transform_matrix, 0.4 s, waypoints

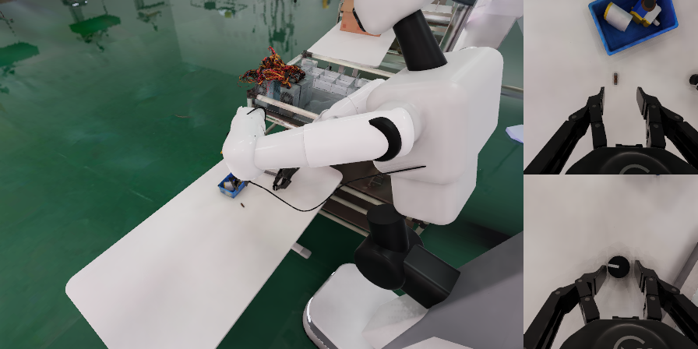R 446 24 22, 29 36 -89, 80 -60 1, 39. L 477 222 142, 24 -7 -97, -16 -99 3, 43. Camera -136 689 997, 50 -49 -71, -69 -72 0
right matrix: 0.532 0.797 0.287 0.446 0.709 -0.604 0.364 0.024 0.463 0.010 -0.886 0.022; gripper: 0.039
left matrix: 0.957 -0.156 0.244 0.477 -0.143 -0.987 -0.071 0.222 0.252 0.033 -0.967 0.142; gripper: 0.043

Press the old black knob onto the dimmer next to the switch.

right matrix: 0.536 0.797 0.280 0.443 0.705 -0.604 0.370 0.026 0.464 -0.001 -0.886 0.016; gripper: 0.013
